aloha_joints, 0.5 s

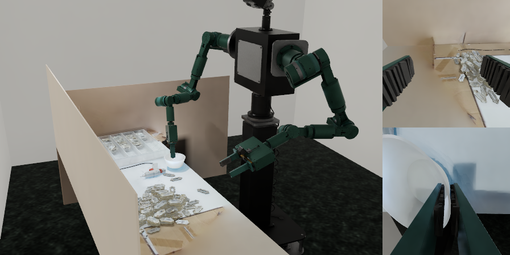R joints -79 76 74 -90 32 84 40, 372 -183 46, 5 32 -95, -15 -94 -32, 7. L joints 117 99 -91 -122 26 28 -23, 352 468 263, 93 0 -38, 1 -100 3, 80. Camera 944 1679 916, -32 -88 -34, -94 34 0
[2.050, 1.720, -1.590, -2.130, 0.451, 0.485, -0.404, 1.00, -1.383, 1.323, 1.292, -1.565, 0.550, 1.460, 0.696, 0.09]

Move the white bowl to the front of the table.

[2.050, 1.720, -1.590, -2.130, 0.451, 0.485, -0.404, 1.00, -1.381, 1.328, 1.291, -1.546, 0.543, 1.452, 0.694, 0.01]
